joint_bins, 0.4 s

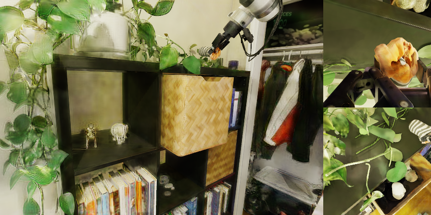R joints 1 -13 -11 -116 23 138 -40, 631 -66 447, 61 20 -77, -30 95 1, 54. Camera 74 699 319, 77 -61 -18, -62 -79 3

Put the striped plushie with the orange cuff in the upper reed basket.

128 128 128 128 128 128 128 44
